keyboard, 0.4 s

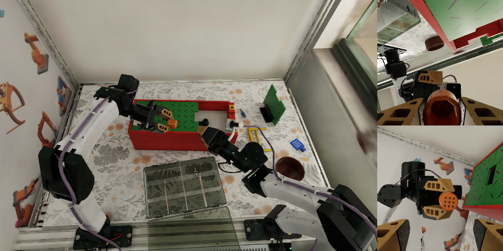R 49 629 382, -79 -11 60, 11 94 31, 59. L -62 642 426, 86 50 -4, 23 -32 92, 31. Camera 879, 1 84 54, 100 -1 0

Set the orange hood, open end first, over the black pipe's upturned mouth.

L> f13 w10 q1 j1 x31
